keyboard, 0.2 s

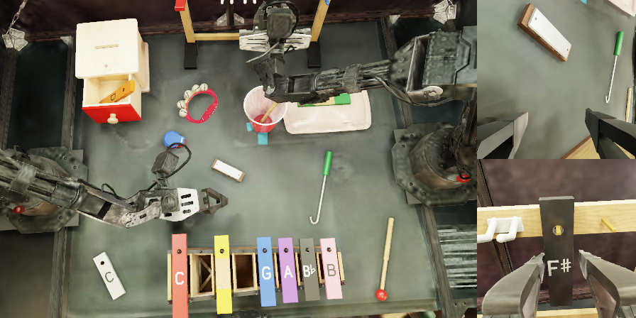R 67 669 549, 0 0 100, 100 -1 0, 37. L -64 807 133, 72 67 21, 68 -73 0, 59. Camera 854, -1 96 28, 100 1 0

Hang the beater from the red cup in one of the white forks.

-
